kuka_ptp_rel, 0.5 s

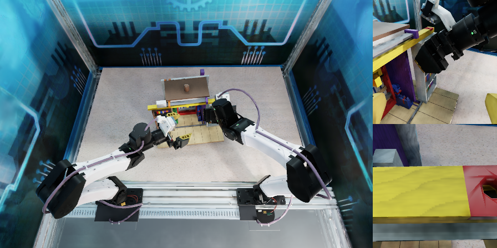R joints 36 79 49 -10 22 19, 350 -129 163, 79 11 -60, 12 -99 -1, 84. L joints -40 68 22 39 19 2, 243 23 211, 50 -86 -11, -87 -50 0, 92. Camera -152 -7 942, 48 2 -88, 0 -100 -2

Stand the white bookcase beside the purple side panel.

R: PTP_REL {A1 2.32, A2 1.69, A3 1.36, A4 -0.30, A5 1.51, A6 0.79}
R: GRIP(43.4)
L: GRIP(92.9)
